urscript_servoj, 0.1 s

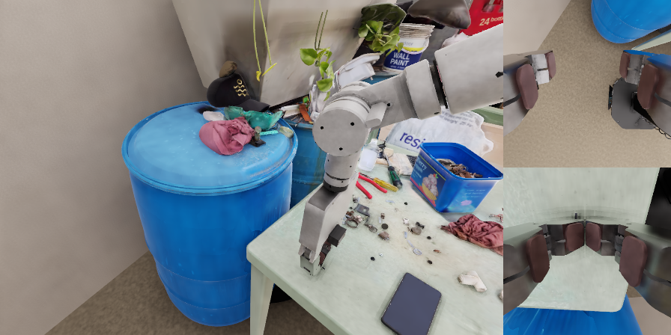R joints 34 90 137 87 133 -57 12, 428 -163 4, 1 0 -100, -73 69 -1, 12. L joints -80 22 18 -103 55 -124 136, 267 511 272, 30 -2 -96, 0 -100 2, 102. Torso joints 24. Base. Camera 56 -1 578, 83 0 -56, 0 -100 0
servoj([0.5867, 1.5712, 2.3979, 1.5135, 2.3192, -1.0034, 0.2070]) # right
rq_move(225) # right
servoj([-1.4037, 0.3798, 0.3103, -1.7910, 0.9512, -2.1558, 2.3676]) # left
rq_move(0) # left
set_torso([0.024])
set_base([0.000, 0.000, 0.0000])

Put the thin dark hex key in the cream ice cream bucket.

servoj([0.5929, 1.5824, 2.4019, 1.5211, 2.3249, -0.9986, 0.2199]) # right
rq_move(224) # right
